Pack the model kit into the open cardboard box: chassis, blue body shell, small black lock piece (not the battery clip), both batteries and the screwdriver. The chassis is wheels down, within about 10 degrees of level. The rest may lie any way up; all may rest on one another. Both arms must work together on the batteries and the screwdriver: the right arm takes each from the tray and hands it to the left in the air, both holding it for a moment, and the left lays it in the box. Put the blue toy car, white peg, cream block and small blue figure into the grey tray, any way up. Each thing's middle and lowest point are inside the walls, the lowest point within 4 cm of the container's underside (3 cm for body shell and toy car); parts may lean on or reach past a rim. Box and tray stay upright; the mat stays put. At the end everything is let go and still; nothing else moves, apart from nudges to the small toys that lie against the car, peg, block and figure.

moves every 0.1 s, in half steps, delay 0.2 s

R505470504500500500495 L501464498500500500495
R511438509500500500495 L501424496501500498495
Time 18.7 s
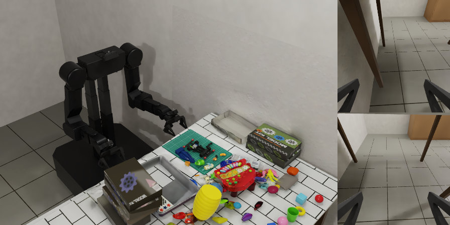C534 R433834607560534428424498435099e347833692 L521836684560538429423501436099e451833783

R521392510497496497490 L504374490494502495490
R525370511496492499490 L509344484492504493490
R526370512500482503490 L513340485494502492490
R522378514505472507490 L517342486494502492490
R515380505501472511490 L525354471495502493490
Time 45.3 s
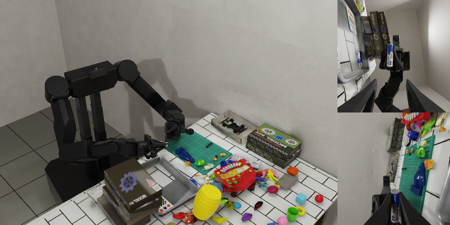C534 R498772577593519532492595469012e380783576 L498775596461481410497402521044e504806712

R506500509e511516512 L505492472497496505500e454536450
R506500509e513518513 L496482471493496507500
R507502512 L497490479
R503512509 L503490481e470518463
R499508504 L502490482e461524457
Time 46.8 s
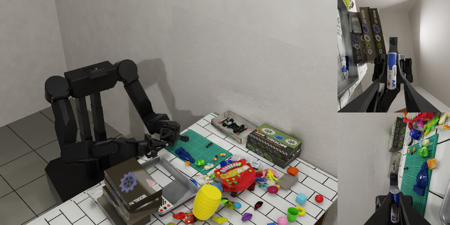C534 R498772578593517533493595470012e381785577 L491773583462472412506404528037e486819692

L504496498
L501496498499500502495
L499496497499500502495
L498498499500500500490
L499500502500500500490
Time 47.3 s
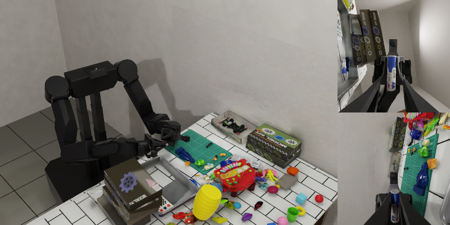C534 R498772578593517533493595470012e381785577 L492773583463471412506404529035e486819692

L499500502500500500490
L499500502500500500490
L499498502500500500490
L500500500500500500493
L499498502498500499494
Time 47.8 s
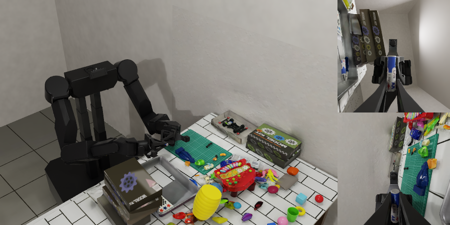C534 R498772578593517533493595470012e381785577 L492773583463471412507404528014e486819692

L499500502500500500495
L500500500500500500495
L500500500500500500505
hold
hold
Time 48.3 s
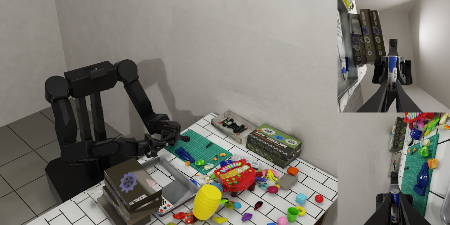C534 R498771578593517534493595470012e381785577 L492773583463471412507404528012e486819692

hold
R498502499500500500515
R500502500500500500515
R500502500500502500510
R501500498
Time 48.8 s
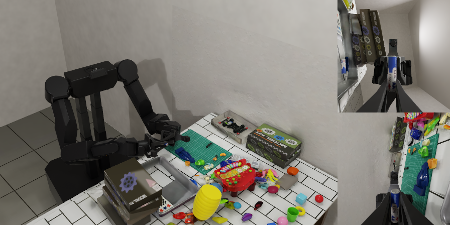C534 R498772578593517534493595470020e381785577 L492773583463471412507404528012e486819692

hold
hold
R479496491497502505500 L512510525502500497500
R458492484494502508500 L525518553506498494500
R459484482495502504500 L526518551506496494500
R468492476489508512500 L540522548513496487500e508502539
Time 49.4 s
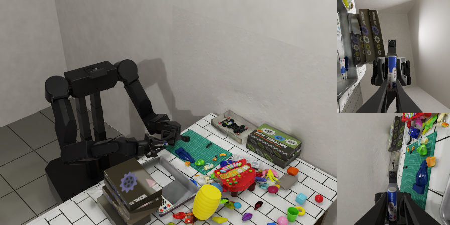C534 R497772579592519534491595470025e381785577 L493772585462471412507404529012e487819693

R478494486487508520500 L546518543519498482500e520490531
R482482491483506518500 L553502540514494483500
R481484485484508520500 L558504539517494478500
R480494484484508523500 L568508536521494476500
R481492485485506519500e500464486 L563500528517494478500
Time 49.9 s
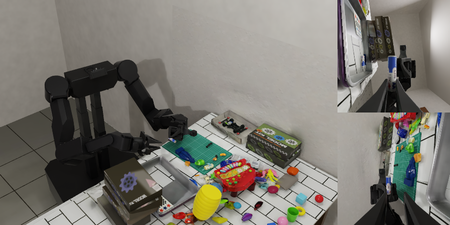C534 R491772576590535527475590465025e377780573 L503778595462487408497401516012e492817702

R481492482484508520500e502462487 L565502525519494479500
R481496485484510523500 L570516525522494481500
R484490487484506520500 L568516524522494481500
R482490483485506519500 L567514523522494481500
R481502475484510523500 L567518523525496481500e538454516
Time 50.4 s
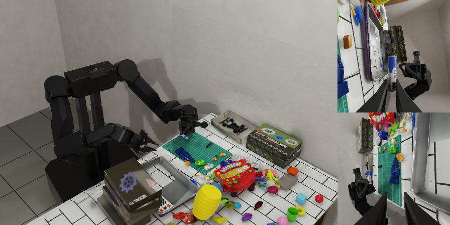C534 R487773574582556516455578458025e378771570 L519778603466507406479402501012e503807710

R483502479486508522500 L567518523524496482500
R485496480484508520500 L569512522521494483500
R482502476484510523500 L572516526525494481500
R485502480486508522500 L569514527521494483500
R488500478486510522500 L570514528521494483500
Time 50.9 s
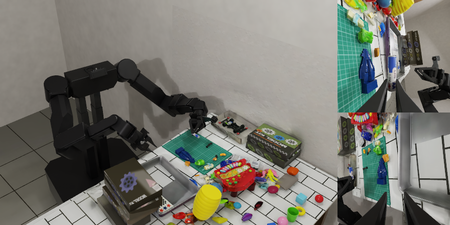C534 R484774572571570505440565453025e380760568 L531780607470526408465408485012e511798714

R487504477484510523500 L569520530525494481500
R489502476486510522500 L568516528524492482500
R492504480487510523500 L571512531521492483500
R493506481486510524500 L574516530524494482500
R496502478486510522500 L569518530523494484500
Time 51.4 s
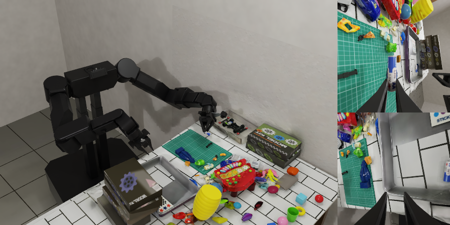C534 R480777568554584491424544451025e384747568 L548782614481547414450420467012e518785717

R494502477486510522500 L573514532521492483500
R491504474486512524500 L575518536525492481500
R492502476487512523500 L569516534523492484500e518448505
R492502476484512523500 L570512535523492484500e518446505
R491504474483512525500 L576514541527492482500
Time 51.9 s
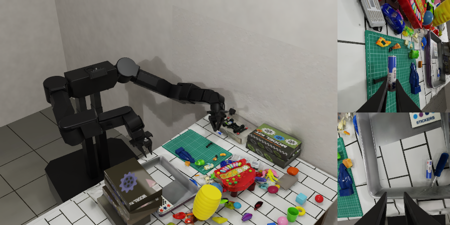C534 R477779566535592479414522453025e391736571 L564785620493564423440436453012e522776717

R492502476486510522500 L572514536523492484500
R492500476486510522500 L569516537522492486500
R490502472484514523500 L576518541524492482500
R493500474484512520500 L570514539522492486500
R497498476484510520500 L571514541522490486500
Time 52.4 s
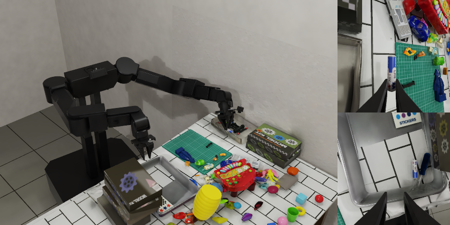C534 R475783563513594468409498458025e400727577 L579787625507576435432456441012e526766715

R492500473483512522500 L574518540524490482500
R493498474482512519500 L566516534521492487500
R493502474484512520500 L560530533521492487500
R493504471485512519500 L554544527523492484500
R496502471484510516500 L542548523522494488500
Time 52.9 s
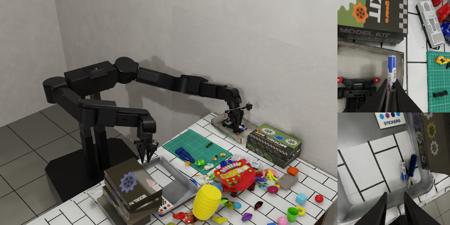C534 R473786561492590458410476465025e410721585 L596788634523583450430478432012e527759712

R497496479490508508500 L526530515513496494500
R497500476493506503500 L513524509508496496500
R495510475e503504502 L507528507508498496500
R493516474 L503534507509500497500
R493516481 L501534506509500497500
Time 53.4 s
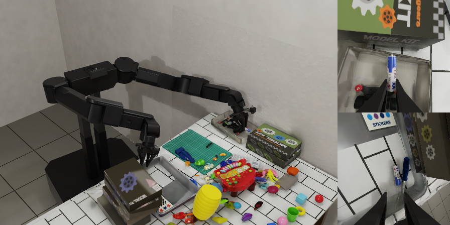C534 R472789557481586452411464471025e417722591 L604794637533585459431491428012e528757707

R495512482 L500536507510498499500
R494510479 L499538509510498499500
R493508478 L498536506508500498500
R493510481 L499538509510500499500
R493510481 L498542511512500501500
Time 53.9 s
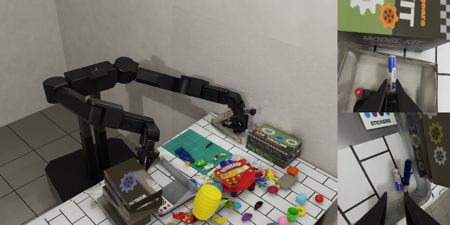C534 R471793556481586452412463471025e417724591 L605796636536585461432495427012e528757706

R493504481 L496540509511500502500
R495498482 L495538511511498502500
R495494482498504496500 L495536511509498501514
R494494484498504496500 L495536511509500501513
R493498486 L495530511508502503509
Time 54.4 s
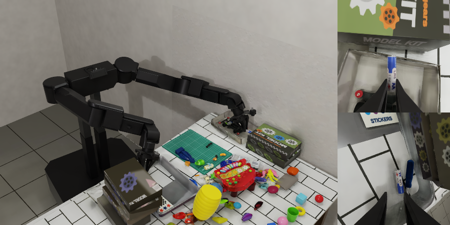C534 R471795555481585452412463470025e417726590 L605798636537584462432497427013e528758706

R491498484 L497518508
R495500489 L501512506
R497498493 L501510503
R498498496 L501508503
R498498496
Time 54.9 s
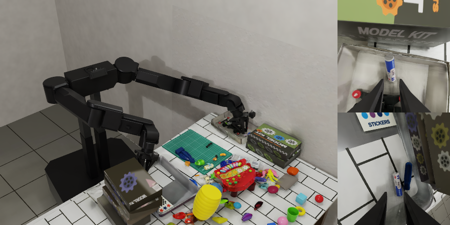C534 R471795554481585452411464471025e417726590 L605801637536586464432498427023e527758706

hold
hold
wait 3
R498520484500498500500 L500470500
R494540469500494500500 L500440500
R487540477 L502442497
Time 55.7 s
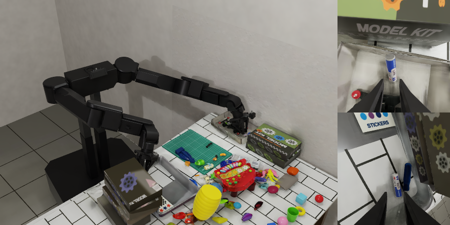C534 R471795553482585451411464471025e416726589 L604802638535587465432498427023e527758706

R488528485 L491422482494502494500
R499514490 L473420482
R501514491 L473416479494504494500
R498518496 L460432473493504493521
R498514496 L446448469494502494521
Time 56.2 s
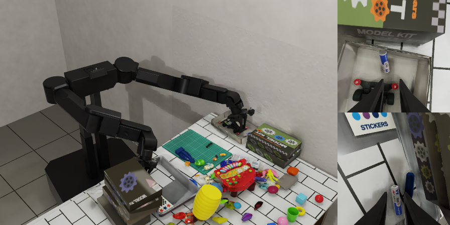C534 R469801548483585451412464470025e415731587 L600793636534589468432499426023e528757706

R497508493 L433458463494506494511
R496506495e493514493 L431476463495506497500
R498508499e493514493 L435474468495506497500
R499512504 L454474479496504495500
R499506504503500502495 L479478491497504498500
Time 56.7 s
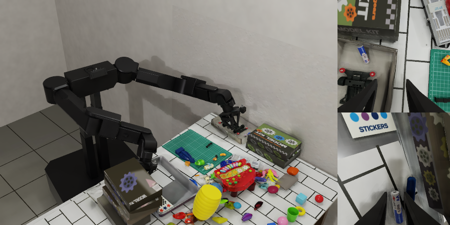C534 R469803546483584449412464470025e414734586 L587786629535588467433499426043e527759709

R499504504502500501495 L496486499e502486508
R501504503 L502488504e502486508
R502504504 L506486509
R499504504 L509476508496498495500
R501502503 L507476507496498495500
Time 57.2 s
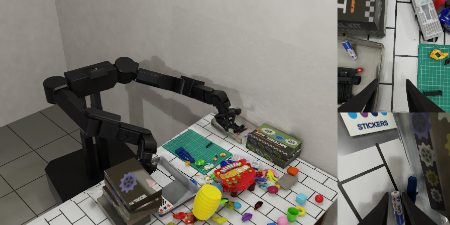C534 R469804546483585450412464470020e414735586 L582787626533588466431498428043e527759709

R501502503502498501495 L504480505
R501502503502498501495 L499486497
R501500503500500500491 L498492496
R501500503500500500492
R502502501500500500493
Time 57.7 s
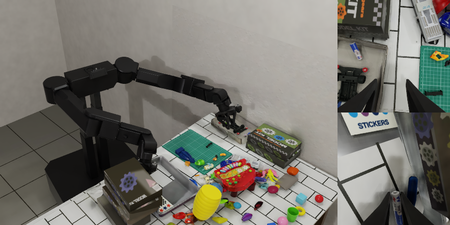C534 R469804547483585450412464469016e414735586 L583784627536587466432499427043e528758710

R500500500500500500494
R500500500500500500495
R500500500500500500495
R501482506500500500505
R503466507
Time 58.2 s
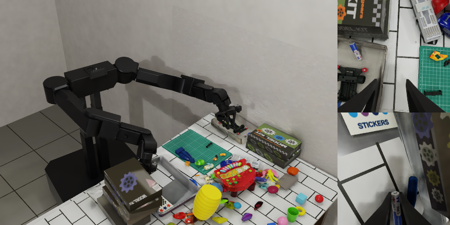C534 R469804547483585450412464469012e414734586 L583784627536587465432499427043e528758710

R504462505
R508460506
R507468512 Le502482504
R507470512 Le504478505
R507472507 L502498504
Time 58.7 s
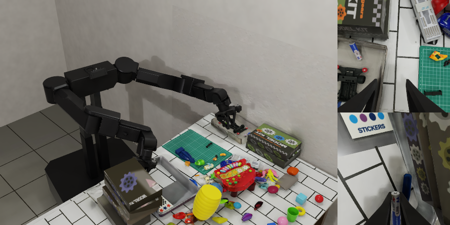C534 R469800547482585451411464470012e414731586 L583784627536587465432499427043e528758710

R507472507
R506476509 L498502496
R508474510 L496504495
R508476510 L498502496
R509480508 L498500496e502482501
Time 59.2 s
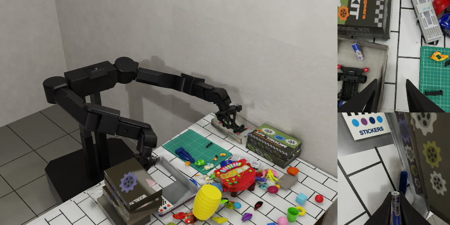C534 R469796548482585451411464471012e414728586 L583783628536587465432499427043e528756711

R509486508 Le502482501
R509490508 L506496509
R509490508 L506502509
R509490508 L501504503
R506492506 L497506501
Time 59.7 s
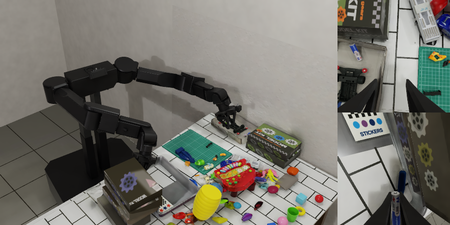C534 R469794548482585451411464471012e414727587 L583783627536586465431499427043e528754711

R502496504 L500504500
L498504499
hold
hold
R509486511503498492500 L478500493492502509500
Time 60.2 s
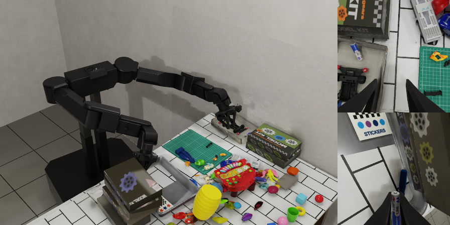C534 R470793549482585451412464470012e414726587 L583784627536587465432499427043e528754712

R516474523507496486500 L457498486482504517500
R518470527513492473500 L440494479475506519500
R512474518516492465500 L430500479474506524500
R501484513521492466500 L426498477473508523500
R505496521522490467500 L426494474470508523500
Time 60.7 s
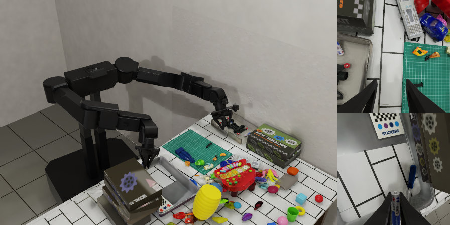C534 R475788555496589454410477464012e410725585 L574783624524585453432480430043e528756715

R510500528522490467500 L426496477472508524500
R511494527521490466500 L428496478472508524500
R509492523521490466500 L428496478472506524500
R509492523522492464500 L426496477472506524500
R508492520519492465500 L424496473472508524500
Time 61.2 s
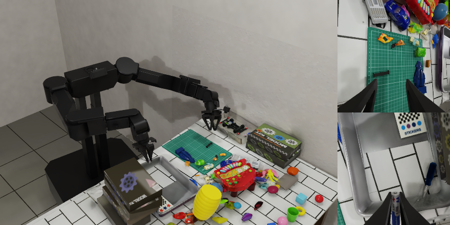C534 R479783561528591469412511455012e396734574 L556782618502573432437448442043e526765720

R510492521521490466500 L421496471469510525500
R509492518521490466500 L416498467469510525500
R510490514519494465500 L418502471470508526500
R510494514519494465500 L420496473470508526500
R513494516521492466500 L421496474470508526500
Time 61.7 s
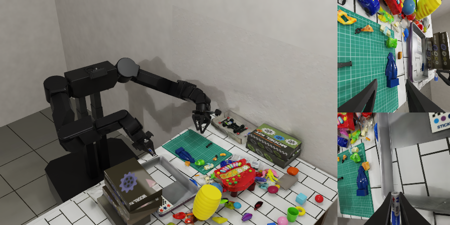C534 R484779567557581487425545451012e386750569 L539781613484552416449423462043e521776723

R511494512520492467500 L421498474469508528500
R510494507518494466500 L421498474469508528500
R513496506518494466500 L423498475471508529500
R513500506520494467500 L422496476469508528500e434598463
R517500507521494468500 L425496476469506528500e422602455
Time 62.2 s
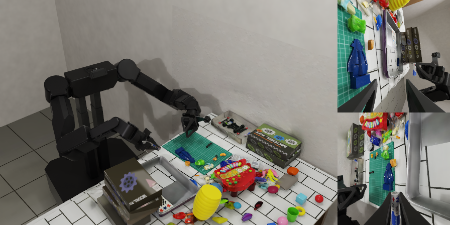C534 R490774574580559504449572453012e382768570 L521780606470524408468406486043e513793720

R518500505521496468500e499576533 L422494472467506531500
R524502507521494468500e509574537 L430490468468506529500
R526508508521494468500 L442488464471504529500
R521514497518498476500 L451488455474506528500e414566423
R516516494517498482500 L466494453478504526500e414556420
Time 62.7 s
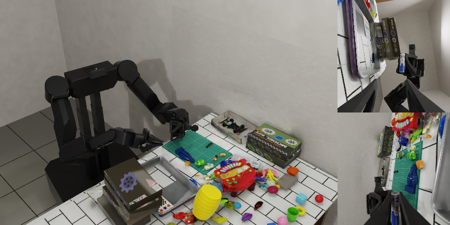C534 R495769578594529519480590461012e380784576 L503777599463491408490401514043e498812710

R514514493513498487500 L486496459481500525500
R508518488509502497500 L495500468493500514500
R502522487506504502500 L505502472500498507500
R499518487503504502500 L499494473e481504463
R498518489505504503500 L496492473e478504461
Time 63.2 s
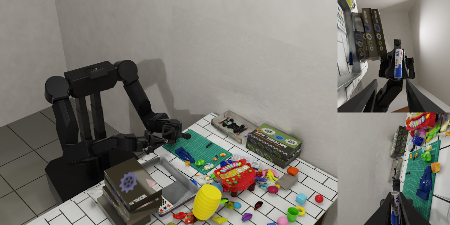C534 R498768580596514525494594468012e382790581 L494775590462471412506404529043e484821697

R499516490 L496490478
R499514490 L505496482
R500514493 L505496482
R499508494 L500496478
R499504497 L499496480
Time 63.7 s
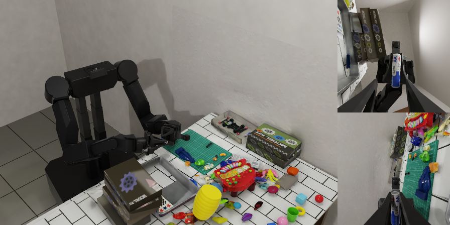C534 R498770579596515524493595469012e382791581 L493773586462471412506404529043e482821692

L500498486499500502495
L499502490501500503495
L499506490501500503495
L498502492
L499504490
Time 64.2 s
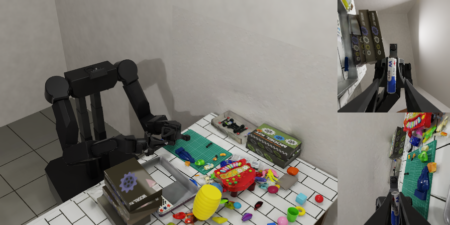C534 R498770578596515523493595469012e382791581 L493772584463471412506405529039e482821690

L498504492
L500502493
hold
L501500498500498500495
L500500500500500500495
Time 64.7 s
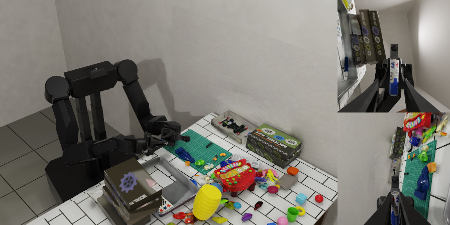C534 R498770578596515523493595470012e382791581 L493773583463470412507405529037e481821689

L499498502500500500490
L500500500500500500490
L499498502500500500490
L500500500500500500490
L499498502500500500490
